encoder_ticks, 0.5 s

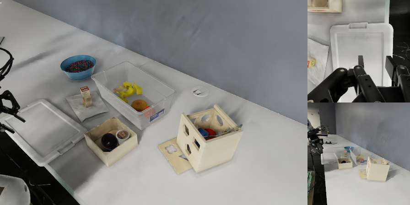R joints 42 -47 30 -165 -6 124 -19, 188 252 154, 40 -16 -90, -92 1 -40, 39. Camera 89 -397 661, 58 50 -64, 65 -76 -1
2529,1516,2390,167,1977,3463,1837,39

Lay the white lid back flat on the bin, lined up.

2563,1557,2511,217,2013,3420,1952,40
